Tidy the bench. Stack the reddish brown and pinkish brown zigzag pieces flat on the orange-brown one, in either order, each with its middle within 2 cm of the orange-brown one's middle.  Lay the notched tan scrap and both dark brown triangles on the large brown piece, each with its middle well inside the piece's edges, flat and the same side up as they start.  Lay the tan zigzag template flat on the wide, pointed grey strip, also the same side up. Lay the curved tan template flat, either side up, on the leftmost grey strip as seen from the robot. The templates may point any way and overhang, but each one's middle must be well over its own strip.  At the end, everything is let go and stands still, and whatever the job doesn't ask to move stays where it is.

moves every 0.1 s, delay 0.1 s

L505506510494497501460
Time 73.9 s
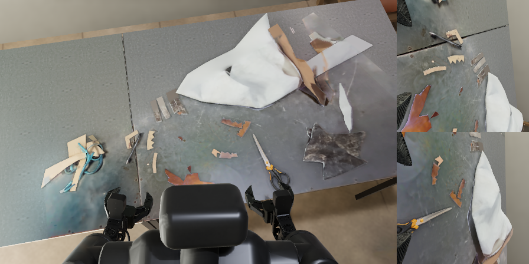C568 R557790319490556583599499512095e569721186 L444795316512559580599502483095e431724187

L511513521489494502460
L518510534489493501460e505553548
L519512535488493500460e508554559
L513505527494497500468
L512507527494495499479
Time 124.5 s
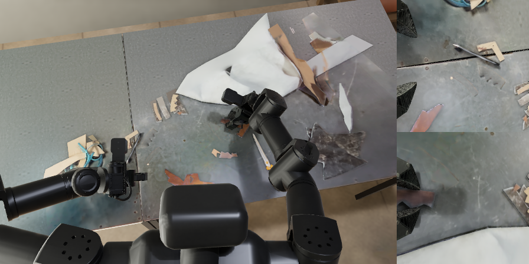C568 R532825391462591514531499595029e562722308 L438802327499595530600501500070e373697272

R502501498
R502501499e504500500
R502502499
R502502499e504501499
R502501499e505503498
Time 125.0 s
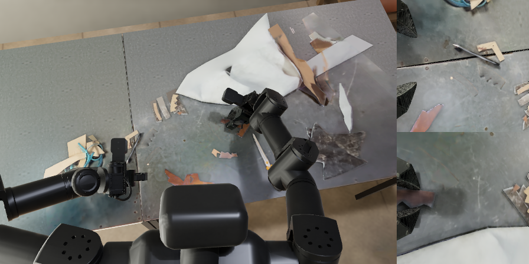C568 R532825391461591513531499595029e561722309 L438802327499595530600501500070e373697272

R502501499e506503497
R501501499e505503498
R501501499e505502498
R501501499e505502498
R502501499e505502498
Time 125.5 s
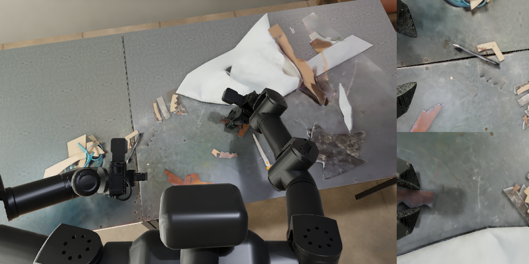C568 R532825391461591513531499595029e561722309 L438802327499595530600501500070e373697272

R501501499e505503498
R501501499e505503498
R501501499e505503498
Re505503498
Re505502498
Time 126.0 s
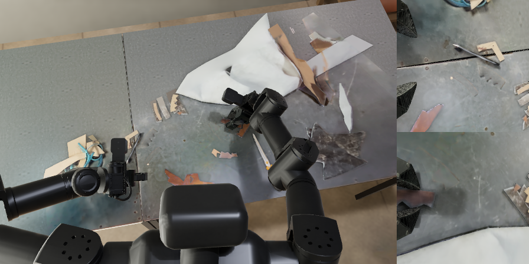C568 R532825391462591513531499595029e562722308 L438802327499595530600501500070e373697272

R500496499e515505494
R501490499e522506492
R501483499e529506490
R501478502
R499484503
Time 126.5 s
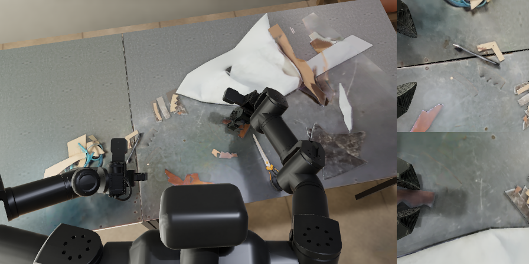C568 R534822390463592512532500595029e568724306 L438802327499595530600501500070e373697272

R498491503
R496495503
R496495504
R496495504
R495494504
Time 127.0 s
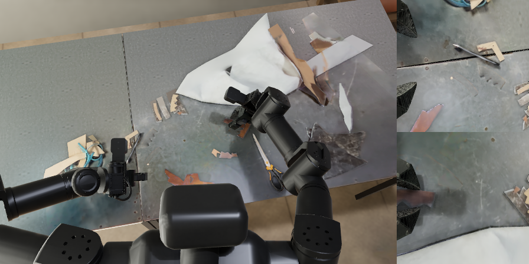C568 R535821389463592512532500595029e572724305 L438802327499595530600501500070e373697272

R496495504
R498497503
R499498501
hold
hold
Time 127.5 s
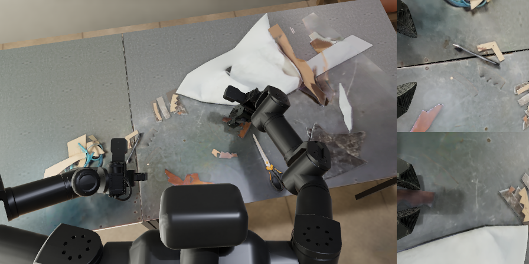C568 R533819390462592513531499595029e572724305 L438802327499595530600501500070e373697272

R502501500
R502501499
hold
hold
hold
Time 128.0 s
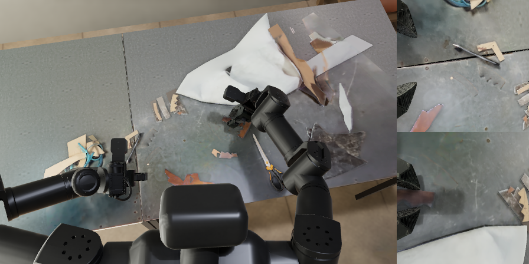C568 R533819390462592513531499595029e572724305 L438802327499595530600501500070e373697272

hold
R508499494500494499490
R516497489500488498490
R523500486500485496490
R522501487500486496490
R514501492500491497490
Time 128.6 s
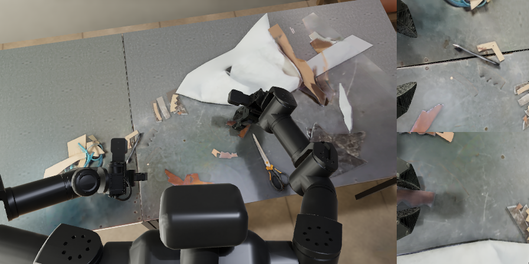C568 R539819386462592507515499599029e576723304 L438802327499595530600501500070e373697272

R512504495500493498490
R509507495500492498490
R509508495500493498490
R505505496500494498490
R503503497500496499490
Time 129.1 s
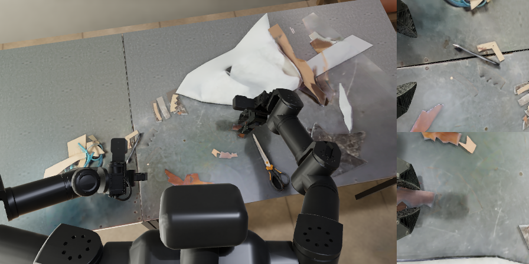C568 R544821383465594502503499600029e577722305 L438802327499595530600501500070e373697272

R501504499500496499490
R500506499500496499490
R499507499500496499490
R499506500500497499490
R499503501500499499516
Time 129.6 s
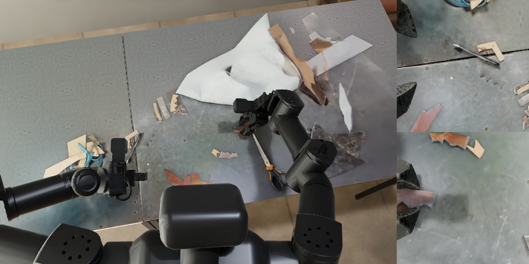C568 R546824381466594499496499600029e573721307 L438802327499595530600501500070e373697272

R498500502500499500516
R498499501501499500514
R499499501500500500506e503500499
Re501500500
hold
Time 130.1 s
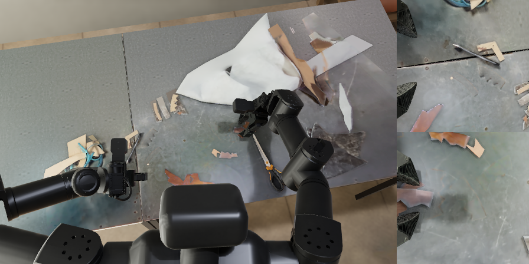C568 R545824382466594499496499600043e570721308 L438802327499595530600501500070e373697272

R496499501
R498500500
Re504501498
Re504501498
Re504501498
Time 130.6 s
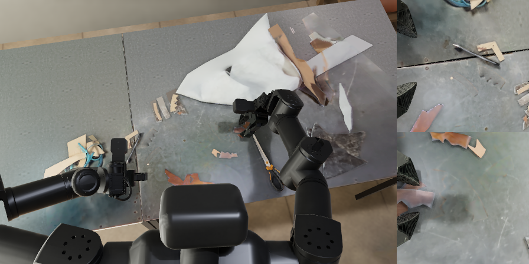C568 R545825382466594499496500600043e569720308 L438802327499595530600501500070e373697272

Re505501498
Re505501498
Re505502498
Re505502498
Re505502497
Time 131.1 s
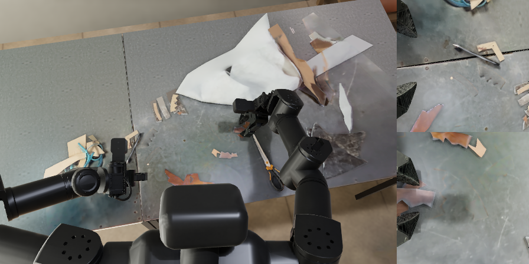C568 R545824382466594499496499600043e569720308 L438802327499595530600501500070e373697272

Re505502497
Re505502497
Re505502498
Re505502498
R498491497500500499500e530505488
R496483494500501498500e545506481
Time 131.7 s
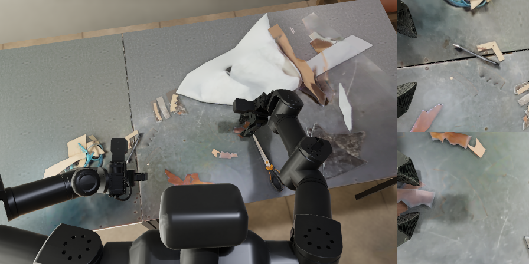C568 R545824382466594499496500600043e571721307 L438802327499595530600501500070e373697272

R493479483501501497500
R491481473501502495500
R491487476501501496500
R489492475500501497500
R489495471500503495500
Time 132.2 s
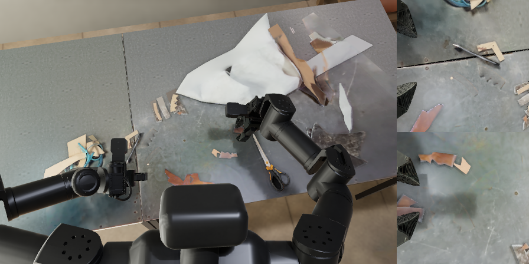C568 R540816373472596501500499600043e588723298 L438802327499595530600501500070e373697272

R484495468500502495500
R484498470500501496500
R488501476500501497500
R491503480500501497500
R494502484
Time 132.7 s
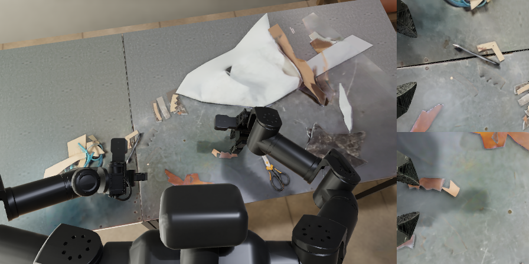C568 R534814360479598502504499600043e591726294 L438802327499595530600501500070e373697272

R494501488499501498500
R497503491
R496504493
R496505494500500499500
R496505494
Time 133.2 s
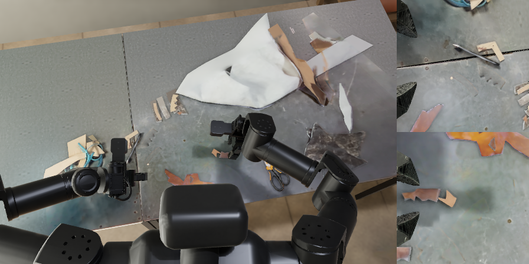C568 R531815355481598501505500600043e591727293 L438802327499595530600501500070e373697272

R495505494500500499500
R497504494501501498500
R498503496
R498501498
hold
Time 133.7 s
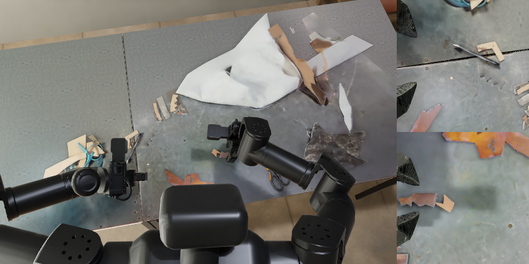C568 R530817353483599502506499600043e590729292 L438802327499595530600501500070e373697272

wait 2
R499511500500499500500
R498521500
R499518497
R498513497499499500500
R498511500
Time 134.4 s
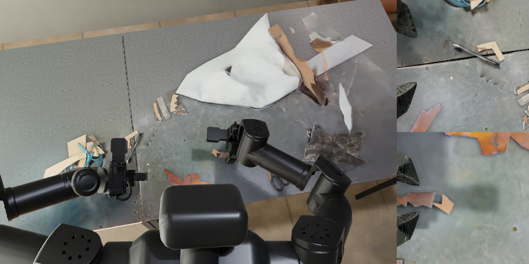C568 R530823353483599502505499600043e588730292 L438802327499595530600501500070e373697272

R499510499
R499507498
R498504498500499500460
R499502499500499500460
R499501499500500500466
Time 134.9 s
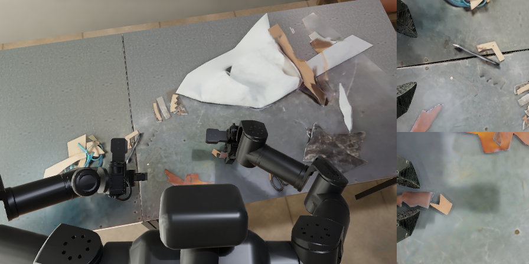C568 R529826353483599502504499600029e586731292 L438802327499595530600501500070e373697272

R501502498499500500477
R501502498499500500477
R501502498499500500477
R501497498
R501491498
